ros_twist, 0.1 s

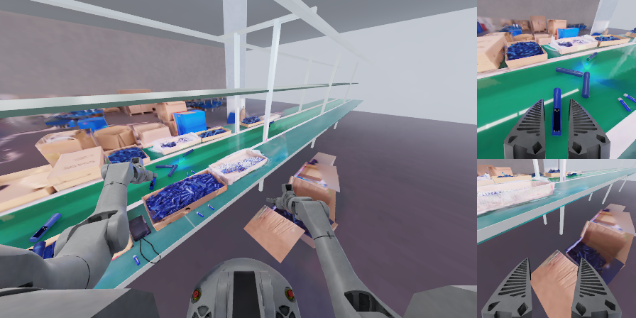R 502 -222 -54, 75 3 -66, 2 -100 -2, 119. L 592 593 54, 73 28 -62, 36 -93 0, 64. Base. Camera -120 26 597, 87 0 -50, 0 -100 0

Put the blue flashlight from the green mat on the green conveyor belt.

right_twist: {linear: {x: 0.000, y: 0.000, z: 0.000}, angular: {x: 0.00, y: 0.00, z: 0.00}}
right_gripper: {position: 0.119}
left_twist: {linear: {x: -0.095, y: -0.039, z: 0.145}, angular: {x: 0.14, y: -0.21, z: -0.01}}
left_gripper: {position: 0.075}
cmd_vel: {linear: {x: 0.000, y: 0.000}, angular: {z: 0.00}}
